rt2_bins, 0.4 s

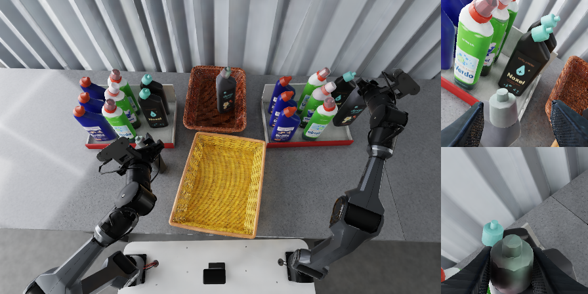R 509 -503 292, 85 -27 -46, -47 -77 -43, 31. L 326 215 278, 85 23 -48, 42 -84 33, 57. Camera -4 -8 926, 44 -1 -90, -2 -100 1

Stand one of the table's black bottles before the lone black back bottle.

0 150 129 113 129 126 126 255 128 128 128 128 128 128 112
